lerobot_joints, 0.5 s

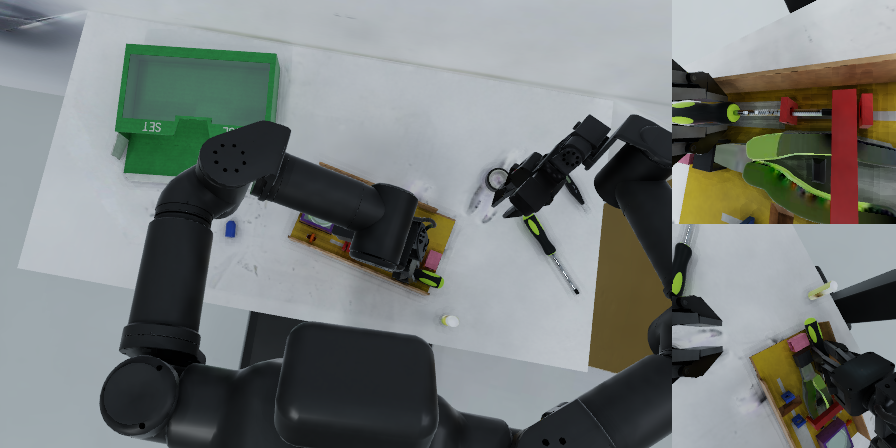R joints -72 -53 93 -74 -11 -38 80, 386 -255 137, -37 28 -89, 58 81 1, 21. L joints 102 173 72 -100 -111 -56 12, 238 -104 60, -24 -29 -93, 96 -21 -18, 24. Camera 153 29 1191, 13 3 -99, 17 -98 0
{"right_j1.pos": -72.3, "right_j2.pos": -53.0, "right_j3.pos": 93.0, "right_j4.pos": -73.6, "right_j5.pos": -11.1, "right_j6.pos": -38.3, "right_j7.pos": 80.2, "right_grip.pos": 20, "left_j1.pos": 102.0, "left_j2.pos": 173.3, "left_j3.pos": 72.2, "left_j4.pos": -99.6, "left_j5.pos": -111.1, "left_j6.pos": -56.5, "left_j7.pos": 12.1, "left_grip.pos": 22}

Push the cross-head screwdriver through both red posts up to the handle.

{"right_j1.pos": -72.3, "right_j2.pos": -53.0, "right_j3.pos": 93.0, "right_j4.pos": -73.6, "right_j5.pos": -11.1, "right_j6.pos": -38.3, "right_j7.pos": 80.2, "right_grip.pos": 20, "left_j1.pos": 102.8, "left_j2.pos": 168.6, "left_j3.pos": 73.1, "left_j4.pos": -103.0, "left_j5.pos": -114.9, "left_j6.pos": -58.1, "left_j7.pos": 14.6, "left_grip.pos": 0}
